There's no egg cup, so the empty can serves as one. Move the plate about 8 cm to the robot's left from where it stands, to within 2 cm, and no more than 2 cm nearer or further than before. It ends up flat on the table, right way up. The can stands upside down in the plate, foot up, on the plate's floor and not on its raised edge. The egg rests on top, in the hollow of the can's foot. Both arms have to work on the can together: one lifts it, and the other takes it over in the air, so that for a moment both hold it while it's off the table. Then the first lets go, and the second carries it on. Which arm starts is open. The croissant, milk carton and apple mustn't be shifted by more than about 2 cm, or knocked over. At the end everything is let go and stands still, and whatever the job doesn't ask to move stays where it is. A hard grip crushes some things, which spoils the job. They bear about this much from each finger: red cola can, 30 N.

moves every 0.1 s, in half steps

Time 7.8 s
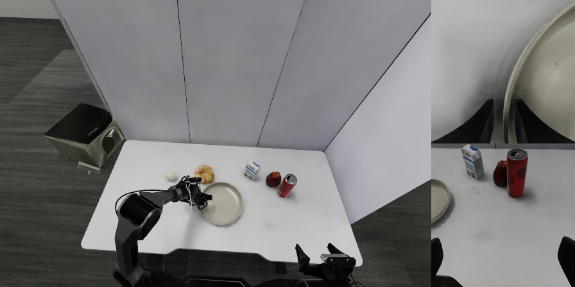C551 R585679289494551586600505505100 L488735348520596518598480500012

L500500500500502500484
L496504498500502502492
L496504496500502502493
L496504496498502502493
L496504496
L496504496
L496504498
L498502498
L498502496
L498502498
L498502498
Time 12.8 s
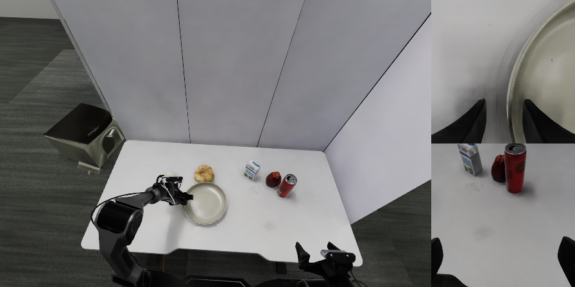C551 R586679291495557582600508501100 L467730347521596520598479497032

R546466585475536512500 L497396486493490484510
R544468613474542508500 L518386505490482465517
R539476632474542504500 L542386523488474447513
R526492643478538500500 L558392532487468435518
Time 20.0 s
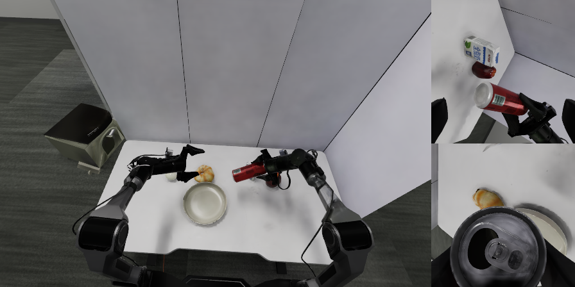C551 R546685364444577530529552420056 L489674366581543539523414546099

R394494505481522575500
R394494505481522575500
R400492507485520569500
R404490507486518563500
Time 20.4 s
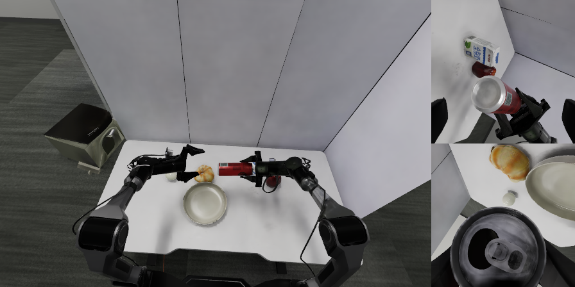C551 R531685365423555532498548412056 L489674366581543539523414546099

R422490505490514551500
R438490504491510539500
R462492505496506524500
R478494504499502514500
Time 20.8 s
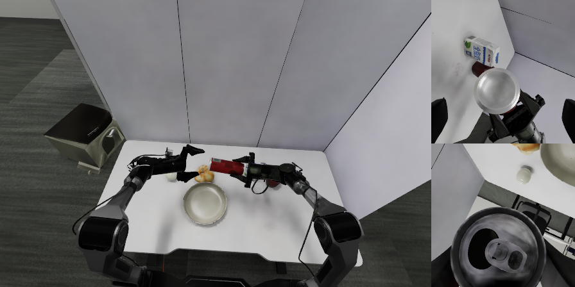C551 R523685366416541536483543411056 L489674366581543539523414546099

R488496501501500508500
R492496501
R492498501
R492498499
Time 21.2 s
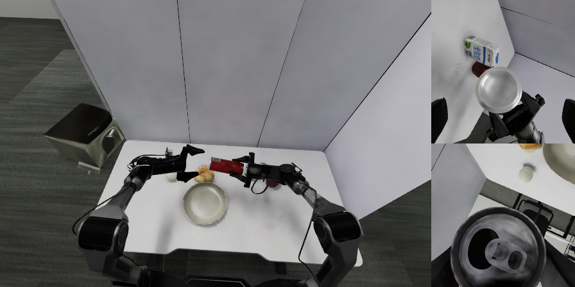C551 R523685366416540536482543412056 L489674366581543539523414546099

R492496499
R494496498
R496498498
R496498498
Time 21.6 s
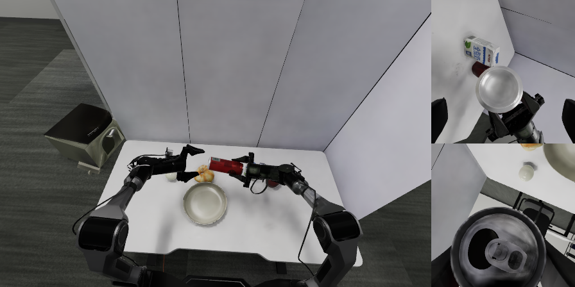C551 R522685366416539536482543411056 L489674366581543539523414546099

R498498498
R498496498
hold
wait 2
L528512504500500500495
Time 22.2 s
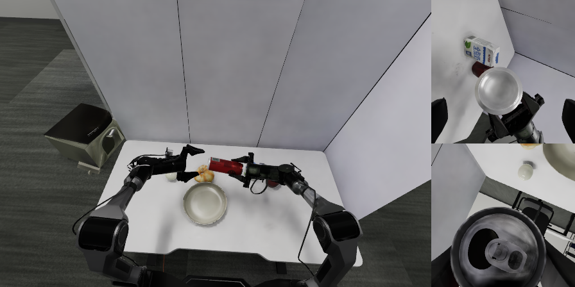C551 R522685366415539536482542411056 L490675365581543539523414546098

L551524508502500500495
L553526512502498500492
L547526515502496502492
L541524515502496502492
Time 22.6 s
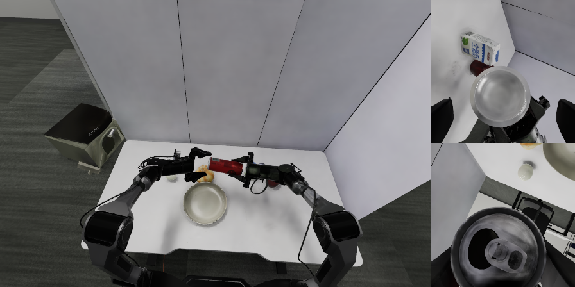C551 R522685366415539536482542411056 L498678366582543539522415547087

L539522511502498502492
L533518512504498502492
L527514510504498502492
L521512511504498502492
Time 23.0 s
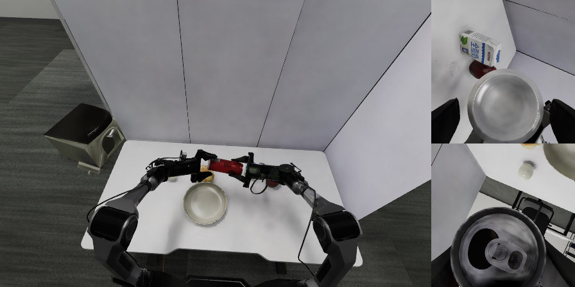C551 R522684366415539536482543411056 L503681367582543539522415547075

L519510509502498504492
L517508509502498504495
L517510507
L517512507
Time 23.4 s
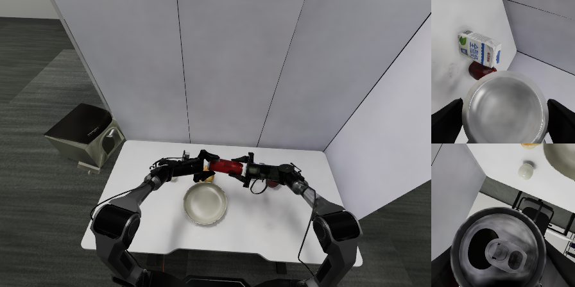C551 R522684366415539536482542411056 L506682368581543539523415547069

L512508505
L508504505502498502495
L504502504504498502495
L502502504504498502492
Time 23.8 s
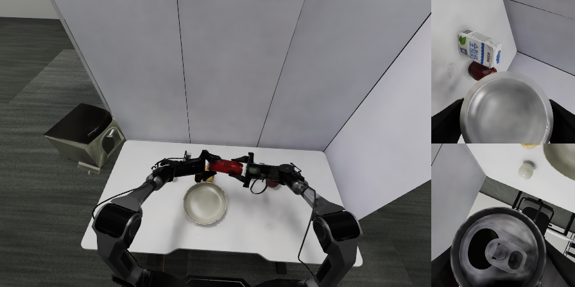C551 R522684366415539536482542411056 L507683368581543539522414547064

L500504504504498502492
L500506502502498502492
L500506502500500502492
L500506500500500502492
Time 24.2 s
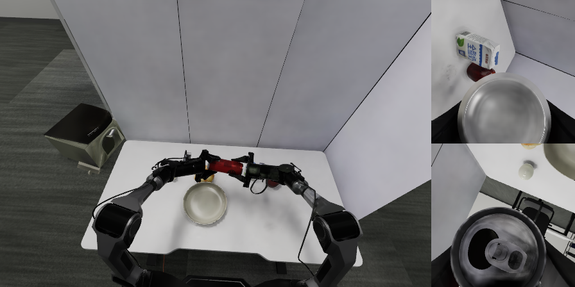C551 R522684366415539536482542411056 L507683369581542540522414546057

L500504500500500502495
L500504500500500502495
L500504500500500502506
L500504500
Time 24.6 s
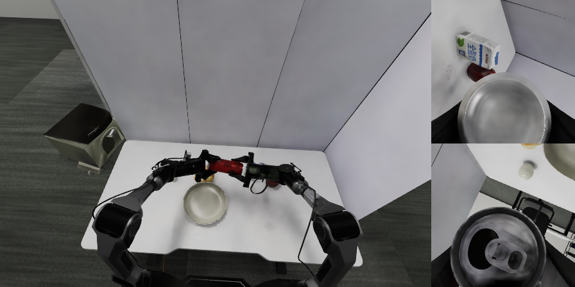C551 R522684366415539536482542411056 L507683369581542540522414546057

hold
hold
hold
R500500500500500500534
R500502500500500500534
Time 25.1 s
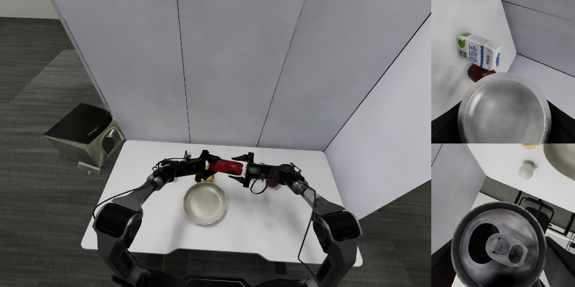C551 R522684366415539536482542411077 L507683369580543541523414546057

R500502500500500500521
L500494498
L500494498
L500494498
L500494498
R518504499 L500496498
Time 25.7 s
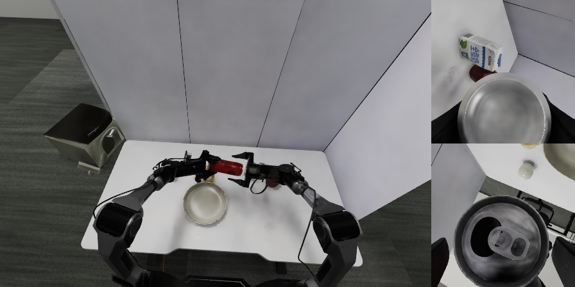C551 R522684366415539536482543411089 L507684369580544541523414546057

R538508497 L500496498
R568516493498500500506 L476492498502502502500
R592520494500502498506 L454490497503502508500
R600522491500500498506 L453500485508506528500
